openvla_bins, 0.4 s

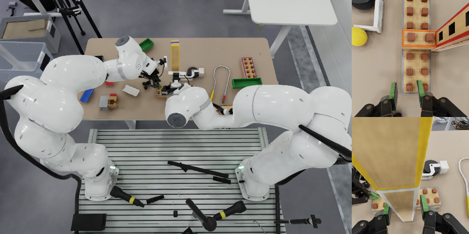R 2 -163 1036, -1 -52 86, 100 -2 0, 46. L -95 -187 1150, 38 40 83, 13 87 -48, 34. Camera 1043, -1 -41 -91

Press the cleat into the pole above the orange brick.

128 129 130 129 128 130 19 121 118 132 116 77 141 106
